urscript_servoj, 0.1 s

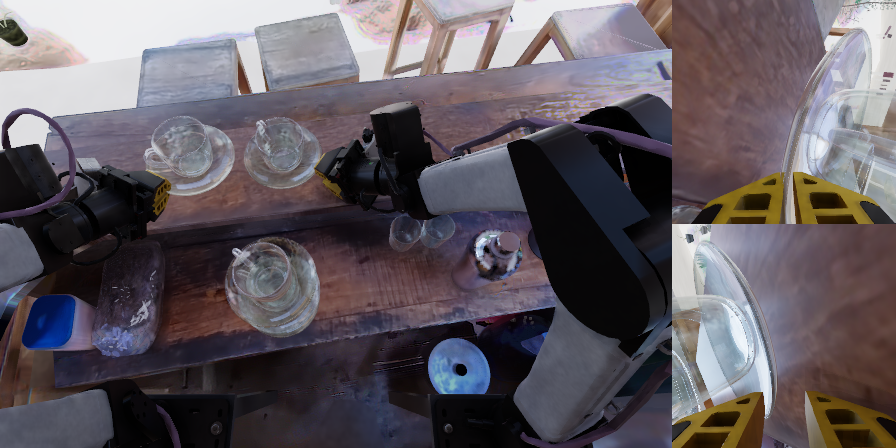R joints 23 116 53 19 -30 66, 388 13 167, 38 70 -61, -32 -51 -80, 21. L joints 22 86 31 6 37 -56, 338 270 212, 71 -36 -61, 55 -26 80, 3. Camera 57 -1 708, 40 -1 -92, 0 -100 1
servoj([0.4026, 2.0200, 0.9243, 0.3246, -0.5153, 1.1572]) # right
rq_move(200) # right
servoj([0.3836, 1.5034, 0.5362, 0.1020, 0.6466, -0.9736]) # left
rq_move(246) # left

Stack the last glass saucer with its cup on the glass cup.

servoj([0.4148, 2.0351, 0.9426, 0.3597, -0.4983, 1.1727]) # right
servoj([0.4149, 1.3122, 0.5444, -0.1761, 0.7536, -0.8285]) # left
rq_move(254) # left
